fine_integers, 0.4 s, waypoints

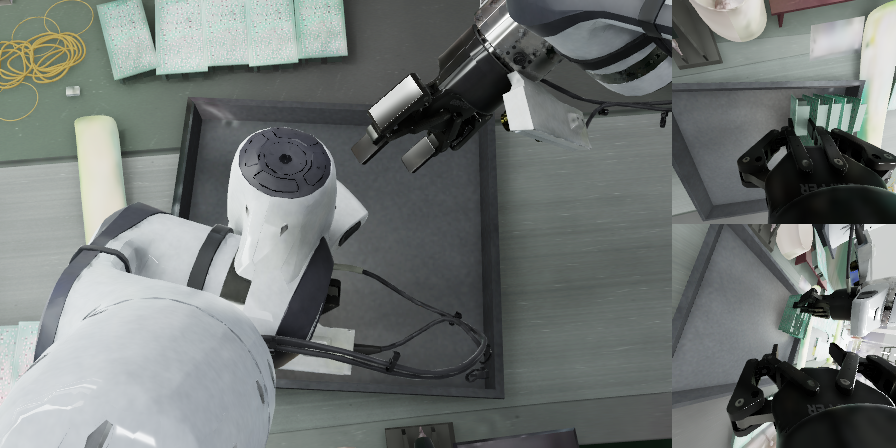R 583 -69 177, -26 70 -67, -23 63 74, 88. L 476 64 61, 2 10 -99, 18 98 10, 29. Camera 148 37 959, 43 -6 -90, -13 -99 0
58310,-6925,17698,4762,-27031,-12058,8776,47581,6428,6082,2773,31165,1609,2887

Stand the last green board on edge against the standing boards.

58306,-6929,17699,4767,-27015,-12069,8745,47631,6523,7438,2783,31145,1626,2901
